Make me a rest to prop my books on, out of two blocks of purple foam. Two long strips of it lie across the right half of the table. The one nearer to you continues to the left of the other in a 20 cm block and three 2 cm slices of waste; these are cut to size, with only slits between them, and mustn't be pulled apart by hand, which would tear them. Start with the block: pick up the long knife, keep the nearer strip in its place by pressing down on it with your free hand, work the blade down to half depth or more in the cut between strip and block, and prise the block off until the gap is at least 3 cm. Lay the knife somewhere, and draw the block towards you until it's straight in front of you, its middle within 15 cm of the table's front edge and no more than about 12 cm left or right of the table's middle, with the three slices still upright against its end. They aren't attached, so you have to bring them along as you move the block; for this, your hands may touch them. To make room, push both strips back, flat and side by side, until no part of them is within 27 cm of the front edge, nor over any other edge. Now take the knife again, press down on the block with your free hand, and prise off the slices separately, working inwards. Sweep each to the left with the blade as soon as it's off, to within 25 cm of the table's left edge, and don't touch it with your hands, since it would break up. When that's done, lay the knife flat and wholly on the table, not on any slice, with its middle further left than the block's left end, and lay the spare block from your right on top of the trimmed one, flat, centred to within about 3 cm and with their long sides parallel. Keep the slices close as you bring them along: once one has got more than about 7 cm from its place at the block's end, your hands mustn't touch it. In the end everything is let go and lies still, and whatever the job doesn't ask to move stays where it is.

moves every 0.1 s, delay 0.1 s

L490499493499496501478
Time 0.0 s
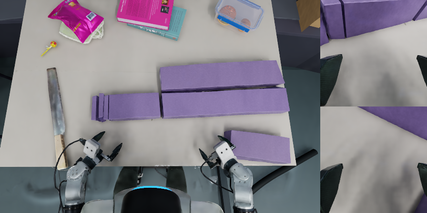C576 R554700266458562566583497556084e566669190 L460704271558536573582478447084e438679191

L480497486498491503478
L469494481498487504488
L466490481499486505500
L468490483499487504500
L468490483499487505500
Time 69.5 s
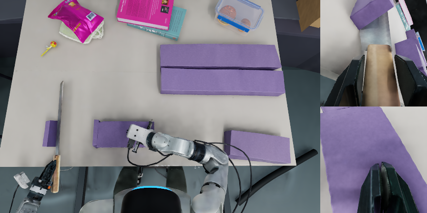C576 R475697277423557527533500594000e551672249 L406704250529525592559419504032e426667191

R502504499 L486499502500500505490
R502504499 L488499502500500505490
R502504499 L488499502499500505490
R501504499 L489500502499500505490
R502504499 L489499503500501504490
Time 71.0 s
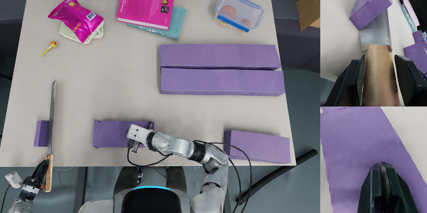C576 R475697277423557527533500594000e551672249 L399705251526528592565424504032e424667195

R502504499
R502504499
R502504499
R502504499 L511495500502500500490
R502504499 L522490500505500500490
R502504499 L529483501507501494490
R502504499 L528479504508502489490
R502504499 L530475504508503484490
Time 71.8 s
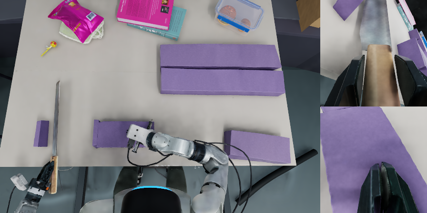C576 R475697277423557527533500594000e551672249 L405702250527524593563422502032e428667189

R502504499 L534474501508504480490
R502504499 L537472500509504478490
R502504499 L538472500509504478490
R502504499 L538479499507504477490
R502504499 L537485498506504477490
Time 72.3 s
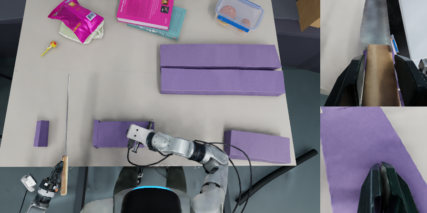C576 R475697277423557527533500594000e551672249 L420692250537506593539408491032e432666183

R502504499 L536491496505504477490
R502504499 L537494495503504476490
R502504499 L525496497502503483490
R502504499 L523497497502502487490
R502504499 L521499497501502490490
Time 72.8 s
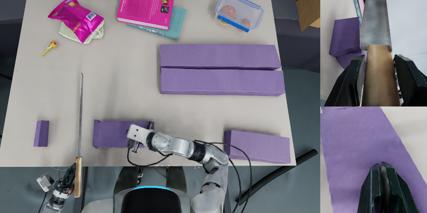C576 R475697277423557527533500594000e551672249 L433689248541491591512402485032e437668180

R502504499 L523499496501502490490
R502504499 L520499497501502492490
R502504499 L517499497501501492490
R502504499 L514500498501500494490
R502504499 L512501498500500495490
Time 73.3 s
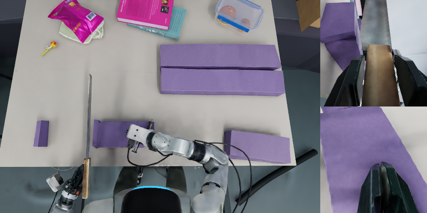C576 R475697277423557527533500594000e551672249 L441689247542487590502401484032e441669178

R502504499 L511501498500500496490
R502504499 L511502498500501496490
R502504499 L512502498500500496490
R502504499 L510502498499500497490e510505499
R502504499 L507500499
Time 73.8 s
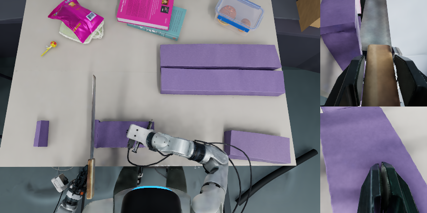C576 R475697277423557527533500594000e551672249 L444689247541486590500401485032e443669177

R502504499 L504500499
R502504499 L503499500
R502504499 L503499500
R502504499 L503499500
R502504499 L503499500
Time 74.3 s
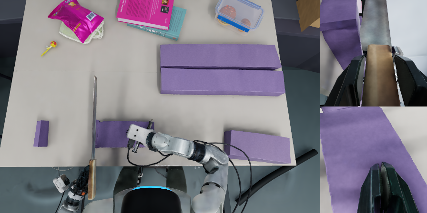C576 R475697277423557527533500594000e551672249 L445690246541487590499401486032e445670177

R502504499 L502499500
R502504499
R502504499
R502504499
R502504499
R502504499
R502504499
R502504499 L500501501500501498490
R502504499 L500502502500501496490
R502504499 L500510501498501497490
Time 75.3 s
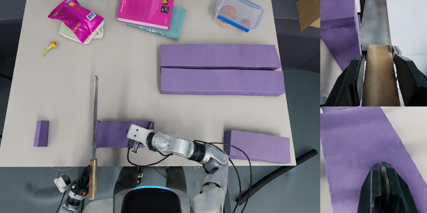C576 R475697277423557527533500594000e551672249 L445690247542485590497401485032e445671177

R502504499 L499517501496500498490
R502504499 L500520501491500503490
R502504499 L500520502487500507490
R502504499 L500518502487500511490
R502504499 L499521500488500514490
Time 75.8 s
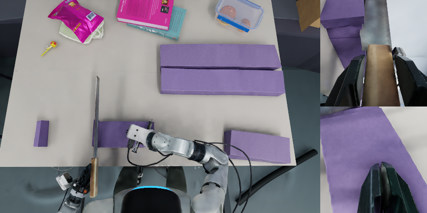C576 R475697277423557527533500594000e551672249 L446693248542488590496401489032e445672178

R502504499 L498524499488499516490
R502504499 L497526498488498518490
R502504499 L491527497489498519490
R502504499 L485528497489498520490
R502504500 L480529496488498520490
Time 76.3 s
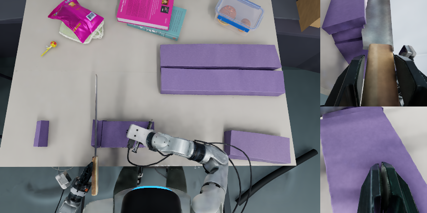C576 R475697277423557527533500594000e551672249 L445698249542504591518402496032e445671178

R502504499 L480516496494498517490
R502504499 L470502502501498516490
R502504499 L461505503499498516490
R502504499 L464503504499498513490
R502504499 L462502503499498513490
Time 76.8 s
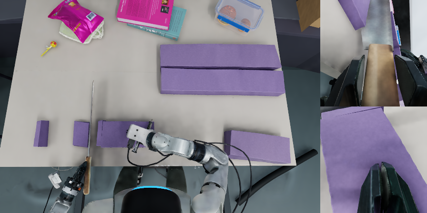C576 R475697277423557527533500594000e551672249 L435703249539516591536407501032e441671179

R502504499 L459502503500498513490
R502504499 L462501504500498513490
R502504499 L462502502500497513490
R502504499 L463502501499496512490
R502504499 L462501502499496513490
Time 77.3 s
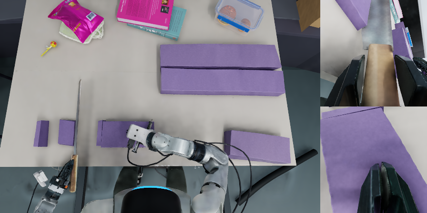C576 R475697277423557527533500594000e550672249 L422704251535521591550413501032e434670184

R502504499 L474500500500497509490
R502504499 L478499500500498508490
R502504499 L479498501500498507490
R502504499 L478498502500498508490
R502504500 L480498501500498507490
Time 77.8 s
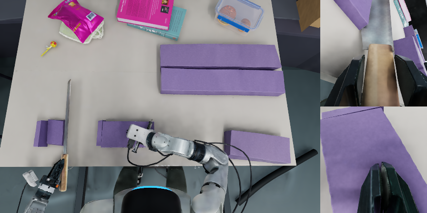C576 R474697277423557527533500594000e550672249 L412705251530525592558419503032e430669188

R502504500 L482498501500498507490
R502504499 L484498501500498506490
R502504499 L484498501500498506490
R502504499 L484498501500499506490
R502504499 L485497501500499506490
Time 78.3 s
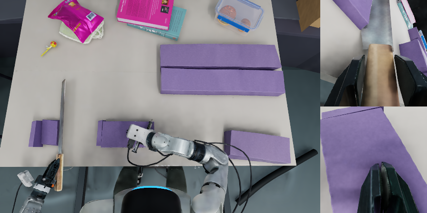C576 R474697277423557527533500594000e550672249 L408705251528527592561421504032e429669189

R502504499 L489497501500499505490
R502504499 L493498501500499503490
R502504499 L494497501500499503490
R502504499 L494497501500499503490
R502504500 L494497501500499503490
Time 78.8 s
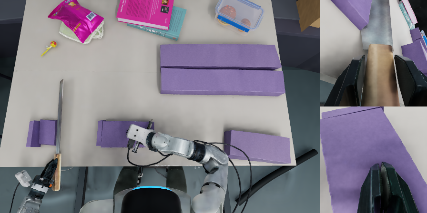C576 R474697277423557527533500594000e550672249 L406705252527527592563422504032e428669190

R502504500 L495498501
R502504499 L496499500
R502504499 L498499500
R502504499
R502504499
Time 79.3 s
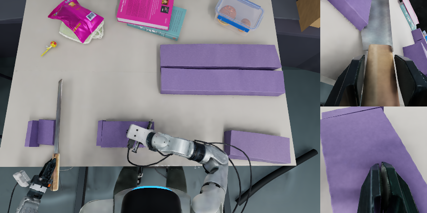C576 R474697277423557527533500594000e550672249 L405705252526528593565424505032e428669190

R502504499
R502504499
R502504500
R502504499
R502504499
R502504499 L511495500501499499490
R502504499 L522489500503498498490
R502504499 L529483500505500493490
R502504499 L528479502506502489490
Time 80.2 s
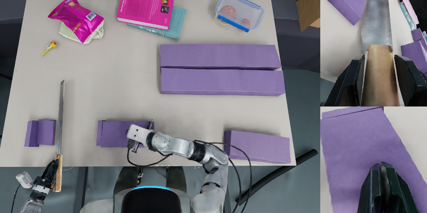C576 R474697277423557527533500594000e550672249 L409703251525527593564423505032e431669187

R502504500 L529477500507503484490
R502504500 L533476497508503481490
R502504499 L536474496508503479490
R502504499 L537473497508504478490
R502504499 L536480497507504477490
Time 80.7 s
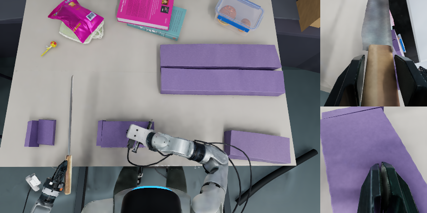C576 R474697277423557527533500594000e550672249 L423693250534512593544410496032e436668181

R502504499 L534487497506504477490
R502504500 L534493496504504477490
R502504499 L535496495503504476490
R502504499 L533497495502503480490
R502504499 L529499495502502484490
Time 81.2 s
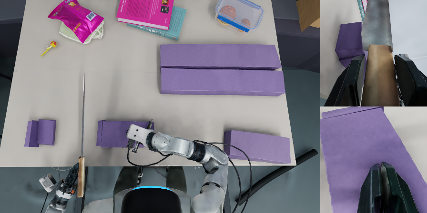C576 R474697277423557527533500594000e550672249 L436688248539495592515402488032e441669178

R502504499 L525500496502502488490
R502504499 L521500497501502490490
R502504500 L517500497501501492490
R502504500 L514500498500501494490
R502504499 L512501498500500495490
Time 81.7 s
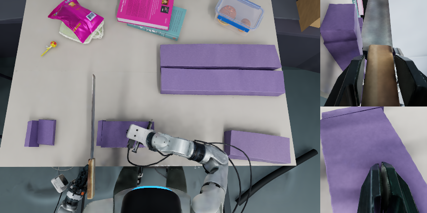C576 R474697277423557527533500594000e550672249 L444688247540489591502401487032e446670176

R502504499 L512502498499501496490e511505499
R502504499 L512502498500500495490
R502504499 L513503498499501496490
R502504500 L510502499
R502504500 L508501500
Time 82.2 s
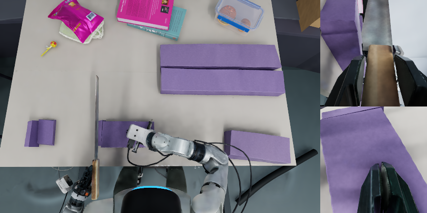C576 R474697277423557527533500594000e550672249 L448689246540489591499401488032e449671176

R502504499 L506501500
R502504499 L506501499
R502504499 L506501499
R502504499 L506501499
R502504500 L504499500
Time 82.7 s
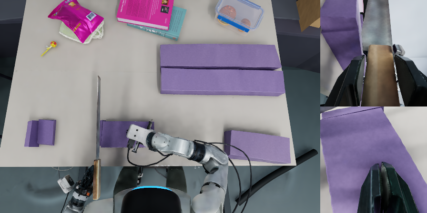C576 R474697277423557527533500594000e550672249 L449690246540489591498401489032e450671176

R502504500 L502499500
R502504499
R502504499
R502504499
R502504500
R502504500
R502504499
R502504499
R502504499
R502504500 L500509501498500499490
R502504500 L500517502496500498490
R502504500 L500523503491500502490
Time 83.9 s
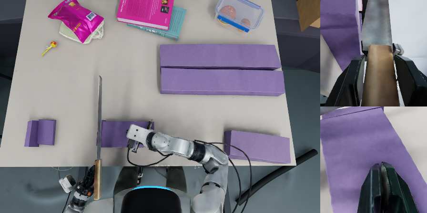C576 R474697277423557527533500594000e550672249 L450690246540488591496401489032e450672176

R502504499 L500523503487500506490
R502504499 L500519503489500510490
R502504499 L499513502493500512490
R502504500 L498512501496500514490
R502504499 L498514500495500515490
